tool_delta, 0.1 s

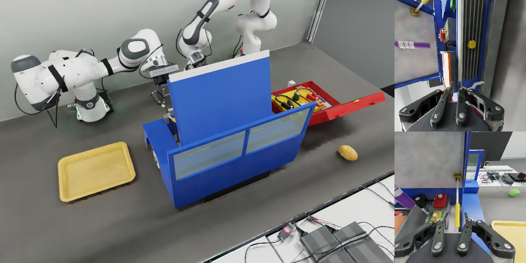R -112 771 894, 32 66 -68, -91 0 -42, 42. L 94 866 1154, 48 40 -78, -20 92 34, 12. Camera 1077, 0 71 70, 100 0 0

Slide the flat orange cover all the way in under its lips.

R500500500500500500501 L504488494500504501488
